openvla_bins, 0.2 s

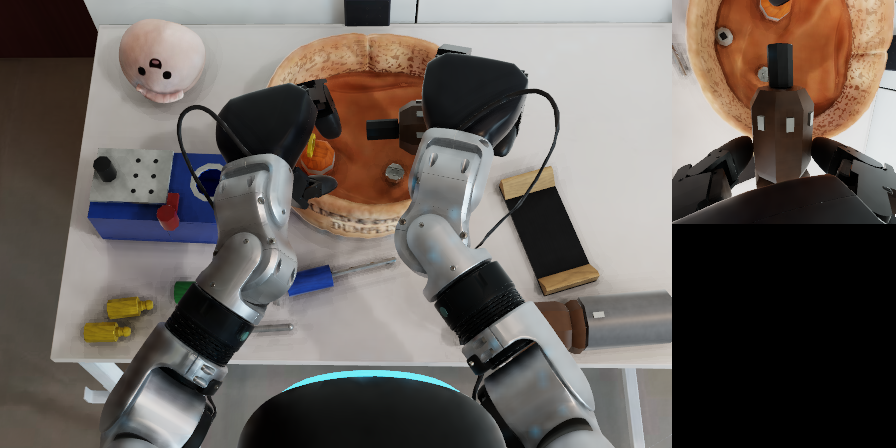R 112 -95 839, 4 17 98, 0 -99 17, 49, tips -17 55 129, -18 113 126, -50 44 58. L -8 -65 842, 50 25 83, 10 -97 23, 37, tips 11 61 124, 12 106 131, 46 41 54. Camera 849, -3 -40 -92

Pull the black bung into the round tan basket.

128 128 128 128 128 128 5 128 128 128 128 128 128 128 128 128 129 123 130 128 130 128 117 128 128 128 128 128 128 128 128 128
